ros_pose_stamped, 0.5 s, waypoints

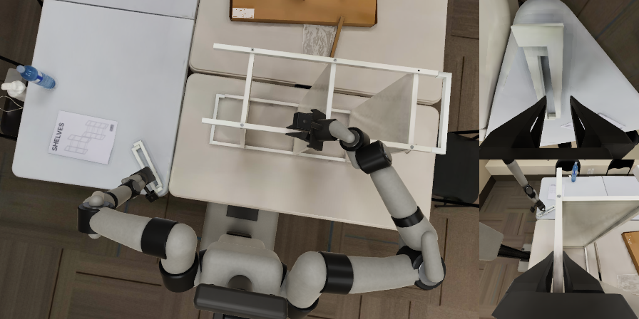R 398 -80 509, -2 74 -67, 100 2 0, 15. L 199 470 41, 21 18 -96, -62 78 1, 40. Camera 227 38 1309, 8 2 -100, 15 -99 0
right_pose: {position: {x: 0.3975, y: -0.0795, z: 0.5086}, orientation: {x: -0.639, y: -0.654, z: -0.283, w: 0.290}}
right_gripper: {position: 0.0147}
left_pose: {position: {x: 0.1994, y: 0.4699, z: 0.0407}, orientation: {x: -0.325, y: 0.936, z: 0.050, w: 0.128}}
left_gripper: {position: 0.0401}

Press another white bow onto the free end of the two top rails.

right_gripper: {position: 0.0000}
left_pose: {position: {x: 0.2077, y: 0.4736, z: 0.0262}, orientation: {x: -0.326, y: 0.934, z: 0.048, w: 0.134}}
left_gripper: {position: 0.0402}
